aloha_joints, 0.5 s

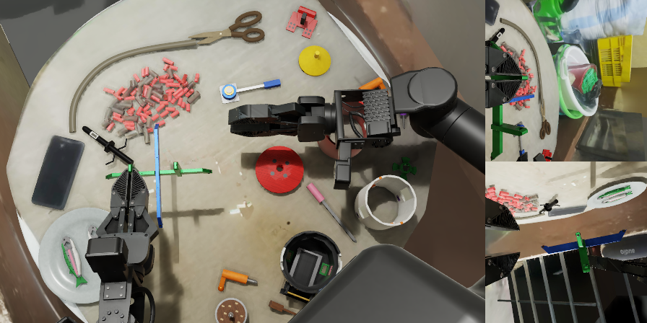R joints 11 -34 5 -88 64 -48 -14, 399 -131 148, 60 79 -9, 19 -4 98, 30. L joints -62 63 -113 -126 57 -13 39, 412 69 196, 78 -53 -35, -56 -83 0, 7. Camera 182 20 1005, 17 -13 -98, -61 -79 0
[-1.088, 1.108, -1.973, -2.199, 0.988, -0.219, 0.675, 0.07, 0.187, -0.594, 0.086, -1.533, 1.114, -0.841, -0.236, 0.27]

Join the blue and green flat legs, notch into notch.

[-0.844, 0.847, -1.900, -2.021, 0.911, -0.301, 1.034, 0.00, 0.187, -0.594, 0.086, -1.533, 1.114, -0.841, -0.236, 0.28]
